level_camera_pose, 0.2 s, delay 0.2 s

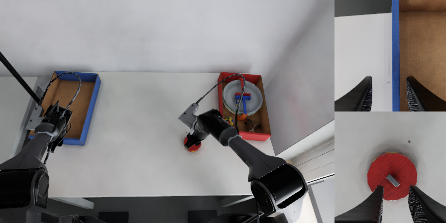R 139 784 312, -4 100 8, 67 -3 74, 31. L -393 771 302, -40 92 2, 6 0 100, 40. Camera 850, 3 87 48, 100 -3 0
R535696328496600508567497574031 L402693326460592502506500600040

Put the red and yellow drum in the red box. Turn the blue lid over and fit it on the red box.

R534698328496600505543497590030 L398702327460592503505499600040
